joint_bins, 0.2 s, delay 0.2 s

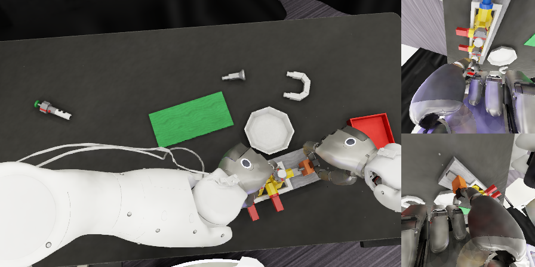R joints 131 -45 -92 109 -79 -34 1, 365 -265 91, -5 17 -98, -97 -25 0, 13, tips -46 -87 195, -43 -106 194, -28 -76 99, -8 -78 92, 10 -84 81. L joints 111 -4 -41 107 -62 -18 -35, 330 -129 148, -6 -20 -98, 87 -48 5, 0, tips -36 96 191, -36 101 191, -19 77 101, 2 79 94, 19 86 84. Camera 241 7 956, 25 -2 -97, -10 -100 0

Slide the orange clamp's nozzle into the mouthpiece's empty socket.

128 129 128 129 128 128 127 0 128 128 128 128 128 128 128 128 128 128 128 128 128 128 128 128 128 128 128 128 128 128 0 128 128 128 128 128 128 128 128 128 128 128 128 128 128 128
